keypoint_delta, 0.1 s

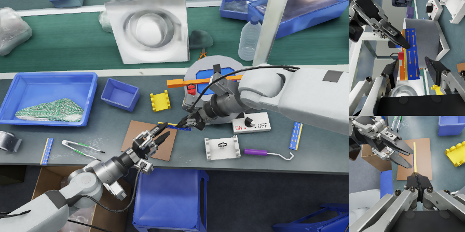R -73 701 317, -69 72 3, 20 15 97, 3. L -115 708 310, 74 10 66, 0 99 -15, 45. Camera 850, -11 89 45, 99 12 0

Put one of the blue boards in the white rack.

R511503497502502504499500495 L479498481500506498501498500
